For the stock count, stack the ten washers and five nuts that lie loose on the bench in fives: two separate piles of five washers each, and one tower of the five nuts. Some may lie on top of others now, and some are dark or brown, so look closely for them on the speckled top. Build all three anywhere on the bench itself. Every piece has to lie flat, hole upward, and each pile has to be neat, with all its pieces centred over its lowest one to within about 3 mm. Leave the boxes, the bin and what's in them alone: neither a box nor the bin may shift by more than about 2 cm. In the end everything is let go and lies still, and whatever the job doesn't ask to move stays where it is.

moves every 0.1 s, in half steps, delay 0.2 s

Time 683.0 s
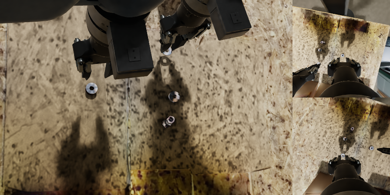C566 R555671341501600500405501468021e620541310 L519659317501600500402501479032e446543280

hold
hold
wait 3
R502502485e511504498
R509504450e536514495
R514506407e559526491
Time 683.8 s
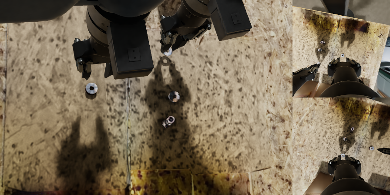C566 R555671340501600501405501468021e622542310 L519659317501600500402501479032e446543280

R516502385e569532487
R513492390e565530486
R506490422e543522489
R500496463e519510494
R499500490
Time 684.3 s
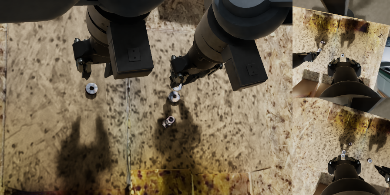C566 R560670320501600501405502468021e634547307 L519659317501600500402501479032e446543280

hold
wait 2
R498510501
R498518501
R499514498
R499508498
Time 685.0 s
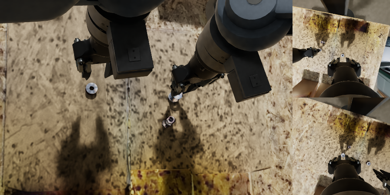C566 R560671318501600501406501467021e636549307 L519659317501600500402501479032e446543280

R497506500
R497506500
R497504500
R497504500
R499504498
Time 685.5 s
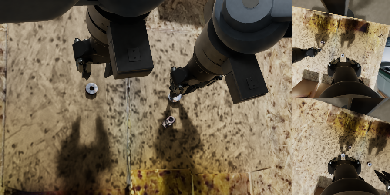C566 R560672318501600500405501467021e636550307 L519659317501600500402501479032e446543280

hold
R500502500500500500514
R500502500500500500513
R500502500500500500509
hold
R500472500
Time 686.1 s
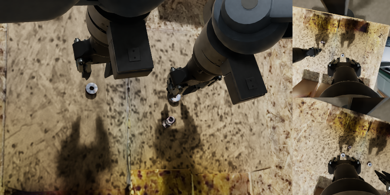C566 R560673317501600500405501467031e636550307 L519659317501600500402501479032e446543280

R500446500
R498428504
R500430503
R501458502
R501484502
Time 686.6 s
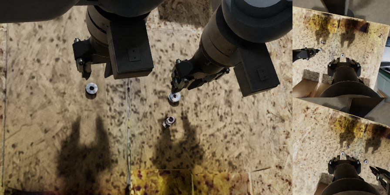C566 R559663317501600500405501468032e637545306 L519659317501600500402501479032e446543280

R503498497
R503498497
R503498497
R503498497
hold
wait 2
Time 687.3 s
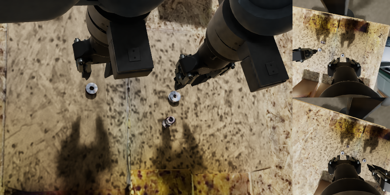C566 R559660317501600500405501467032e638542305 L519659317501600500402501479032e446543280

hold
hold
hold
hold
hold
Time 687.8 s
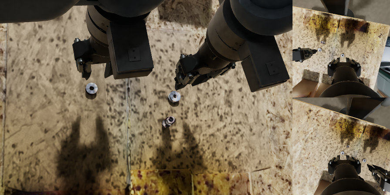C566 R559659317501600500405501467032e638542305 L519659317501600500402501479032e446543280

hold
hold
hold
hold
hold
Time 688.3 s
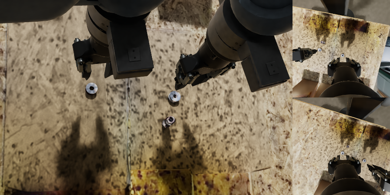C566 R559659317501600500405501467032e638542305 L519659317501600500402501479032e446543280

done
